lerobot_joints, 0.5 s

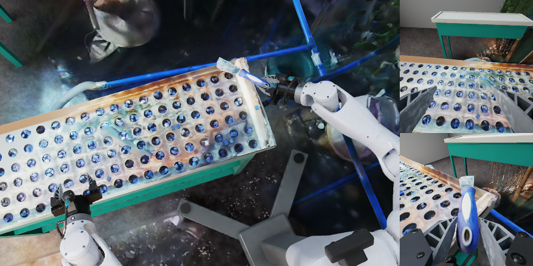R joints -48 -52 41 -76 55 27 12, 616 -105 80, 68 54 -50, 57 -81 -12, 30. L joints 74 5 -71 -73 -82 31 -23, 501 589 265, 82 -1 -57, -1 -100 0, 83. Camera 251 293 1465, 20 -8 -98, -39 -92 0
{"right_j1.pos": -48.1, "right_j2.pos": -51.7, "right_j3.pos": 40.7, "right_j4.pos": -75.7, "right_j5.pos": 54.9, "right_j6.pos": 27.0, "right_j7.pos": 11.6, "right_grip.pos": 36, "left_j1.pos": 73.5, "left_j2.pos": 4.7, "left_j3.pos": -70.7, "left_j4.pos": -73.0, "left_j5.pos": -82.1, "left_j6.pos": 30.9, "left_j7.pos": -23.1, "left_grip.pos": 100}

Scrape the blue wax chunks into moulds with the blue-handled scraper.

{"right_j1.pos": -49.4, "right_j2.pos": -36.8, "right_j3.pos": 40.9, "right_j4.pos": -86.1, "right_j5.pos": 53.4, "right_j6.pos": 28.6, "right_j7.pos": 19.9, "right_grip.pos": 0, "left_j1.pos": 73.5, "left_j2.pos": 4.7, "left_j3.pos": -70.7, "left_j4.pos": -73.0, "left_j5.pos": -82.1, "left_j6.pos": 30.9, "left_j7.pos": -23.1, "left_grip.pos": 100}
